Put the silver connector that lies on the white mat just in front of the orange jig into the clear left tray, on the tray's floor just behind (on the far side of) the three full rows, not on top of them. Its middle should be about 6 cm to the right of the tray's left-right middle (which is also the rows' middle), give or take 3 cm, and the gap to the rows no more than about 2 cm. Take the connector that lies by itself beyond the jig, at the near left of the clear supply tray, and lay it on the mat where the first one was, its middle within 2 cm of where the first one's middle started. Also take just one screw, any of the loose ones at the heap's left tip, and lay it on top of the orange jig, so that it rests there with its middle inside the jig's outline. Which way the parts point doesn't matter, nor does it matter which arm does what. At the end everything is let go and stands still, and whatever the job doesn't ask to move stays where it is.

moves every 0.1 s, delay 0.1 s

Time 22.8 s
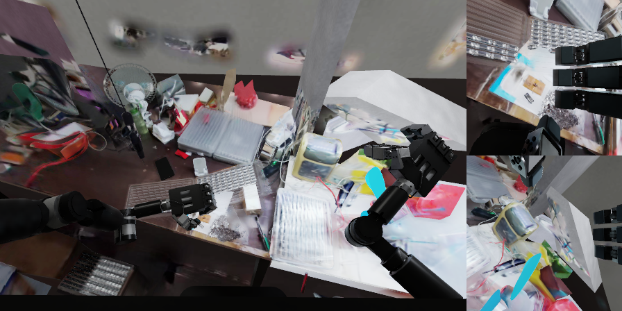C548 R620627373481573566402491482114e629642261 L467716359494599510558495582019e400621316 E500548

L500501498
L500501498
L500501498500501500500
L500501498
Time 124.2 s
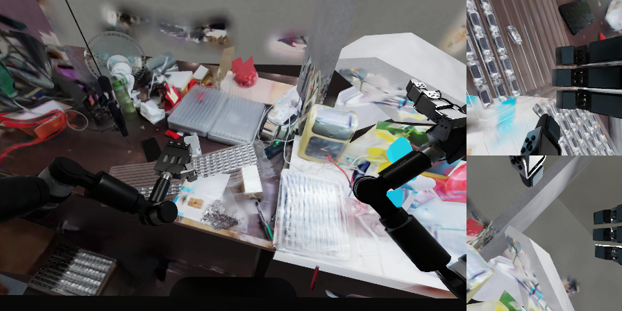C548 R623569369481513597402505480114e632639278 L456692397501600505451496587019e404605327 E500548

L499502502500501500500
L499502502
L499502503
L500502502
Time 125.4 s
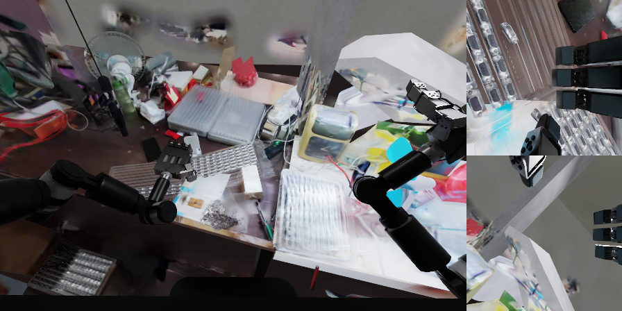C548 R623569369481513597402505480114e632639278 L455694399501600505453496588019e405606326 E500548

L500503501
L500502500
L500502500
hold
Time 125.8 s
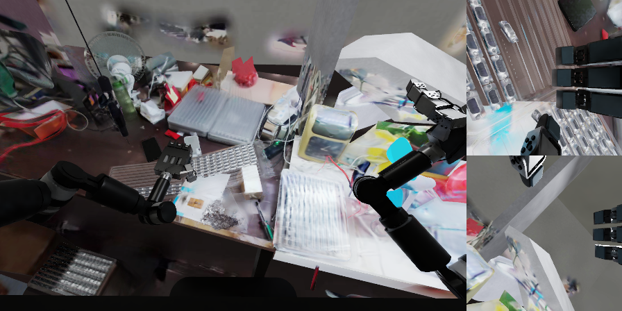C548 R623569369481513597402505480114e632639278 L455695399501600505454496589019e405607325 E500548

hold
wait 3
L500502500
hold
hold
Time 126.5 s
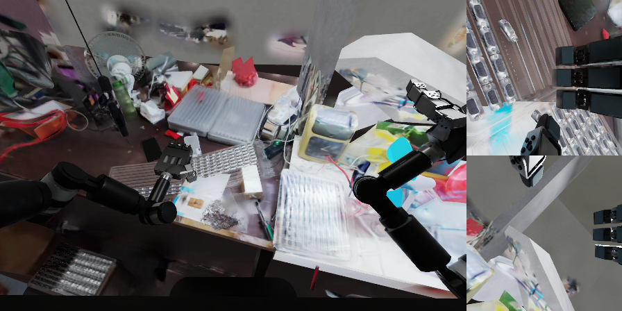C548 R623569369481513597402505480114e632639278 L455695399501600505454496589019e405607325 E500548

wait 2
L501500496
L503500493
L504501490
L503501489
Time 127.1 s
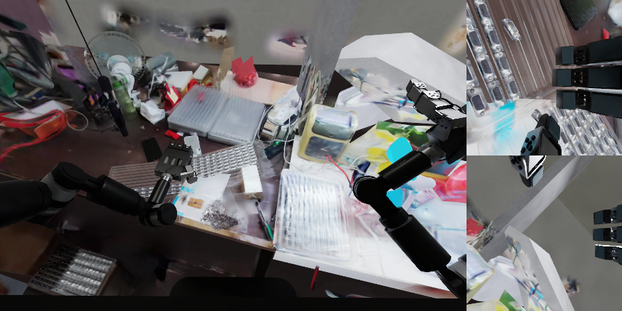C548 R623569369481513597402505480114e632639278 L456695397501600505454496589019e405607325 E500548

L503501491
L503501492
L503501492
L502501494
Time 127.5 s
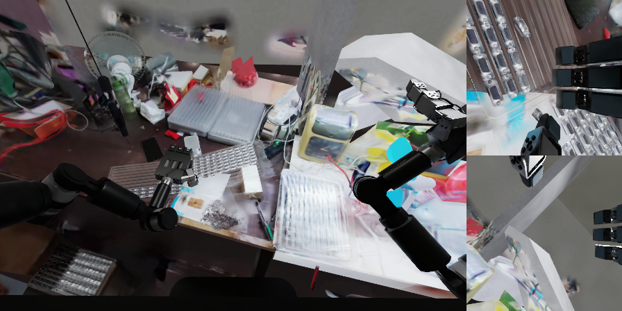C548 R623569369481513597402505480114e632639278 L457695394501600505453496588019e405608325 E500548

L501496497
L500490499
L501492499
L501497498
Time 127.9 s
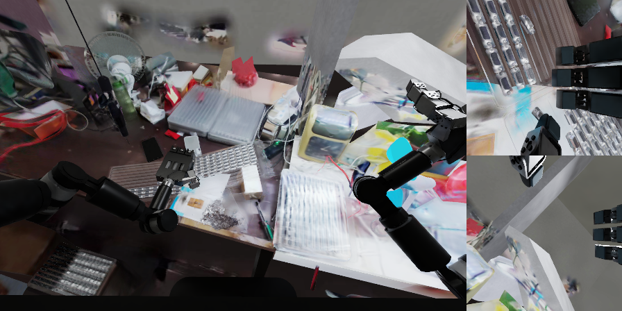C548 R623569369481513597402505480114e632639278 L459694391501600504454497589019e405607325 E500548

L502500496
L502499497
L502499497
L501500498
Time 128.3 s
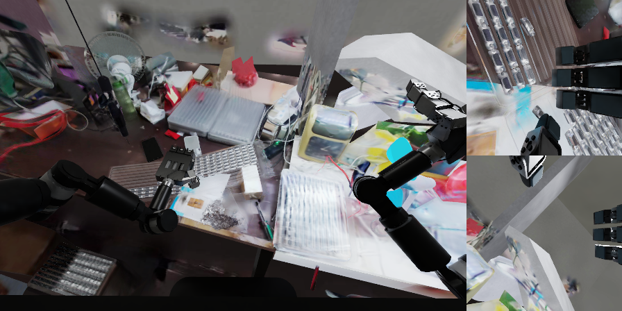C548 R623569369481513597402505480114e632639278 L459693390501600504454496589019e405606326 E500548

L501500498
L501500498
L501500498
L501500498
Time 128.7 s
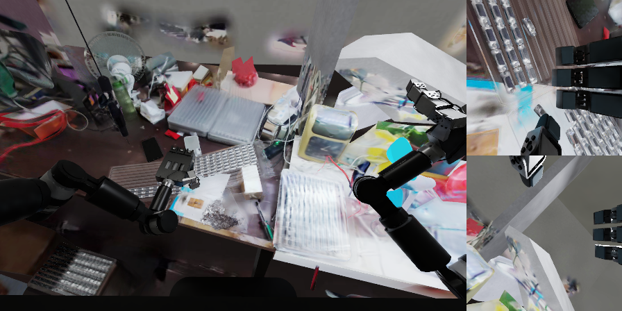C548 R623569369481513597402505480114e632639278 L460693389501600505454496589019e405606326 E500548

L501500498
L501500498
L501500499
L501501500
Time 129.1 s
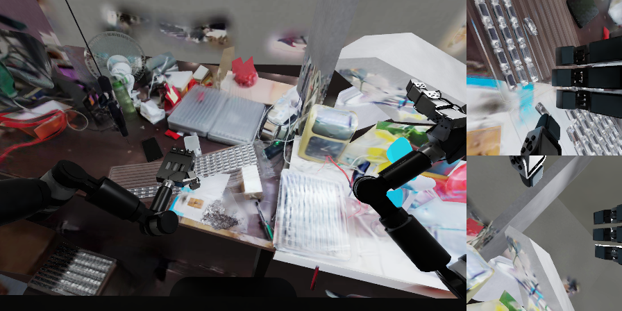C548 R623569369481513597402505480114e632639278 L460693389501600505454496589019e405606326 E500548

L500502500
L500502500
L500502500
L500503500
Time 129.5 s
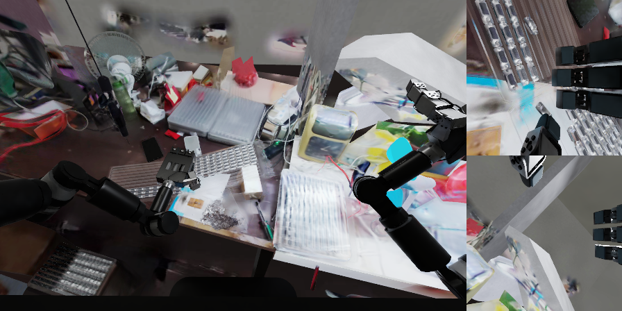C548 R623569369481513597402505480114e632639278 L460693389501600505454496589019e406607325 E500548

hold
hold
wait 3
L500501499500502500500
L501503499500503500500
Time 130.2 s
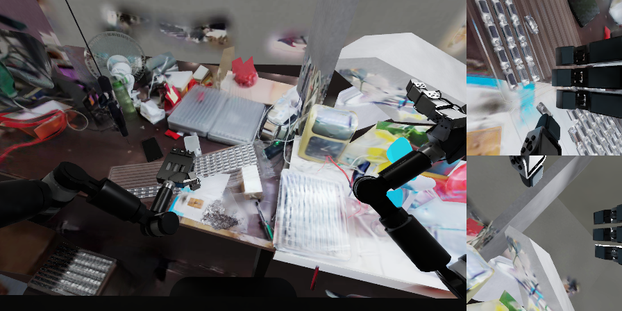C548 R623569369481513597402505480114e632639278 L461694388501600505454496589019e406607325 E500548

L502503499501503500500
L500504498500503500500
L500504498500503500500
L500503499500503501500
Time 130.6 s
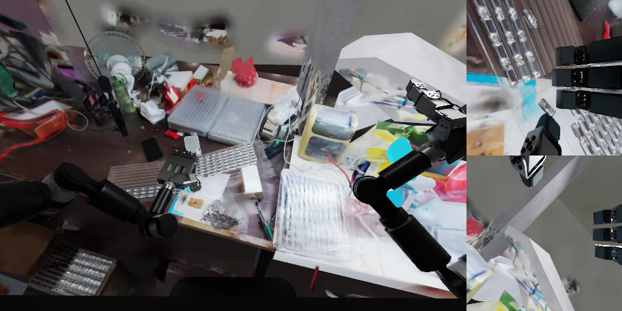C548 R623569369481513597402505480114e632639278 L462695388502600505458496591019e406608325 E500548

L500503499
L500502500500502500500
L500502500
L499502500
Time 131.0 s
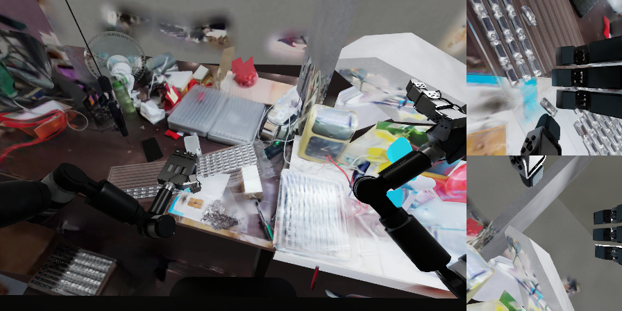C548 R623569369481513597402505480114e632639278 L462696388501600505461496592019e405608325 E500548

L499503500
L500503499
L500503499
L500503500
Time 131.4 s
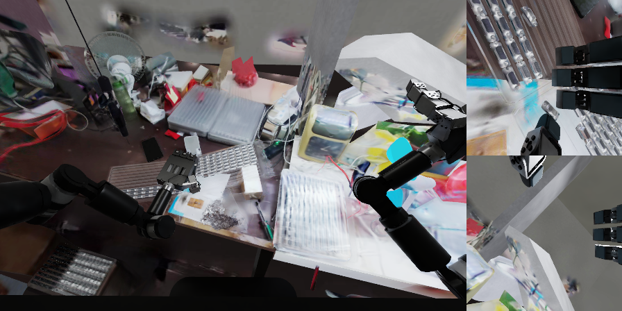C548 R623569369481513597402505480114e632639278 L461697388501600505461495592019e405609324 E500548

L500503500
L500503499
L499502500
hold
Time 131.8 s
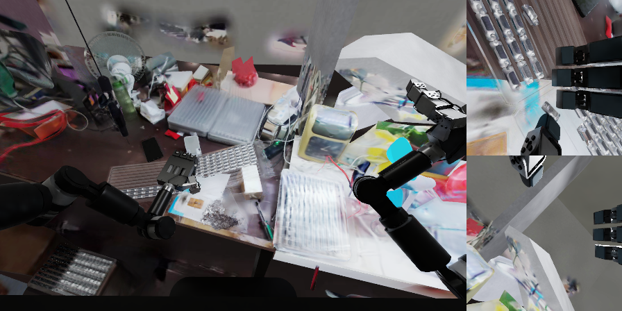C548 R623569369481513597402505480114e632639278 L461698388501600505461496592019e406609324 E500548

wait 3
L500501499
L500502499
hold
hold
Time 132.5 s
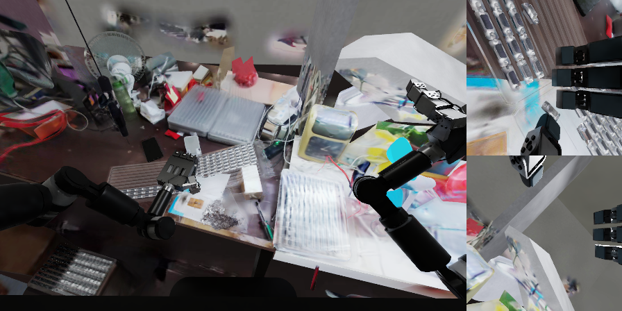C548 R623569369481513597402505480114e632639278 L461698388502600505461496592019e406610324 E500548

hold
hold
L500501500500500500490
L500501500500500500490
hold
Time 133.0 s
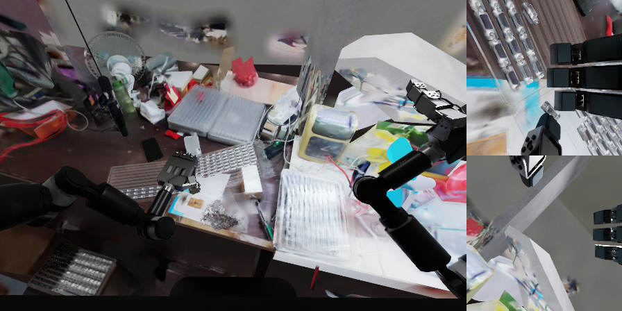C548 R623569369481513597402505480114e632639278 L461698388501600505461496592008e406610323 E500548

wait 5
L499499501
L498497502
L498490502
L499485500
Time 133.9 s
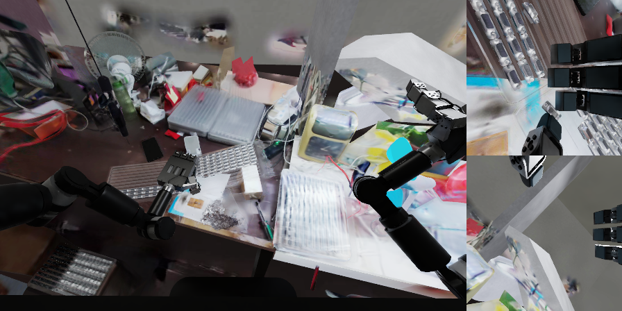C548 R623569369481513597402505480114e632639278 L461697387501600504461496592007e405608325 E500548

L499479501
L499476501
L499485501
L499496502
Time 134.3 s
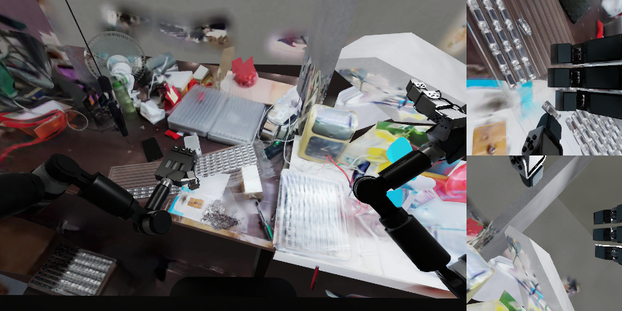C548 R623569369481513597402505480114e632639278 L461689387502600505461496592007e402603328 E500548

hold
hold
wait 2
L501499494500502501500
L502498488500504502500
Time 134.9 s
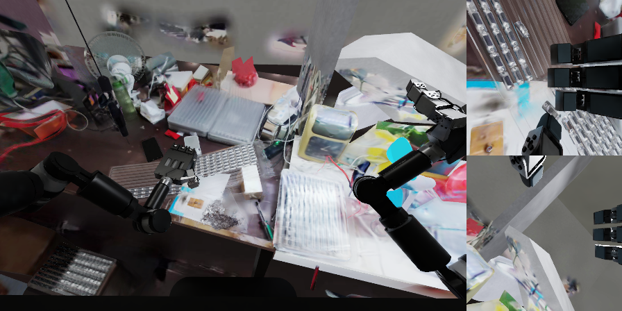C548 R623569369481513597402505480114e632639278 L461689387501600505462496592007e401602328 E500548

L502498487501505502500
L502499490501504501500
L502500490500504501500
L502500488500505502500
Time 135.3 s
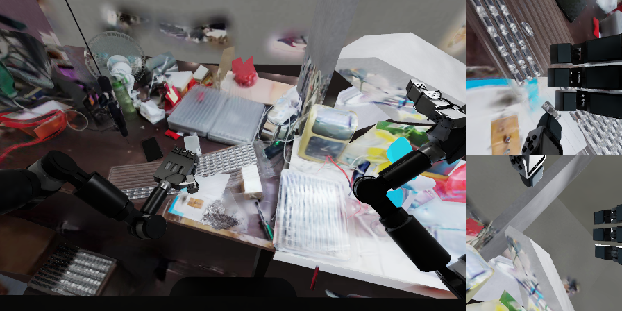C548 R623569369481513597402505480114e632639278 L462688382499600505468495595007e400601329 E500548

L502499487500505502500
L503499487500505502500
L502500487501505502500
L502500489501504501500
